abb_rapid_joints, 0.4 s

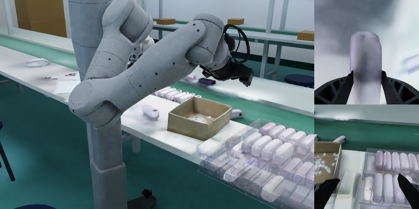R joints -132 -63 168 -130 15 48 83, 252 -403 287, 74 30 -60, 38 -92 1, 82. L joints -4 -20 40 -121 30 -19 -77, 254 339 51, -8 34 -94, -19 92 35, 37. Camera -390 -1051 557, 46 81 -36, 87 -50 0
T_ROB_R: MoveAbsJ [-131.8,-63.1,167.7,-129.6,15.1,48.3,82.6], vmax, fine, tool0;
T_ROB_R: g_MoveTo 82.2;
T_ROB_L: MoveAbsJ [-4.5,-20.1,40.0,-120.7,30.2,-19.3,-77.3], vmax, fine, tool0;
T_ROB_L: g_MoveTo 36.9;

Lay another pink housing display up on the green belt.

T_ROB_L: MoveAbsJ [-6.8,-18.2,39.2,-122.4,28.7,-20.6,-79.2], vmax, fine, tool0;
T_ROB_L: g_MoveTo 23.9;
